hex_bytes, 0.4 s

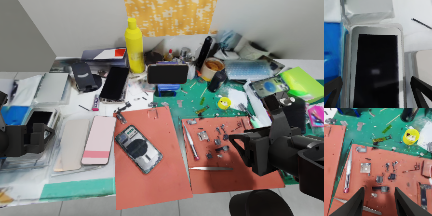R 210 305 114, -18 79 58, 96 1 29, 41. L -323 375 135, -2 85 53, 100 0 4, 95. Camera 422, 6 85 52, 100 -7 0

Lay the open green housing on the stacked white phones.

8008008008008008009498FE90362983A70372A0A7
